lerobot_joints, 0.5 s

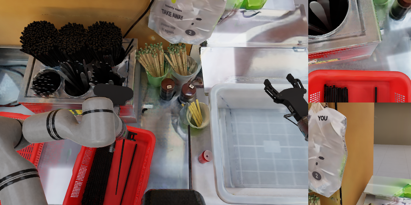R joints 1 108 -42 -122 -110 -76 150, 424 -338 338, 93 22 -29, 23 -97 1, 66. L joints -70 -72 115 111 91 103 -255, 282 132 231, 10 -2 -99, -22 -97 -1, 5. Camera 122 37 975, 35 0 -94, 0 -100 0
{"right_j1.pos": 0.6, "right_j2.pos": 108.3, "right_j3.pos": -42.0, "right_j4.pos": -122.1, "right_j5.pos": -110.2, "right_j6.pos": -75.7, "right_j7.pos": 150.2, "right_grip.pos": 100, "left_j1.pos": -70.1, "left_j2.pos": -72.2, "left_j3.pos": 114.8, "left_j4.pos": 111.0, "left_j5.pos": 91.3, "left_j6.pos": 103.3, "left_j7.pos": -255.0, "left_grip.pos": 8}

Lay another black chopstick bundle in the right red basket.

{"right_j1.pos": 0.6, "right_j2.pos": 108.3, "right_j3.pos": -42.0, "right_j4.pos": -122.1, "right_j5.pos": -110.2, "right_j6.pos": -75.7, "right_j7.pos": 150.2, "right_grip.pos": 100, "left_j1.pos": -65.7, "left_j2.pos": -74.1, "left_j3.pos": 117.6, "left_j4.pos": 116.7, "left_j5.pos": 95.0, "left_j6.pos": 101.1, "left_j7.pos": -258.7, "left_grip.pos": 0}
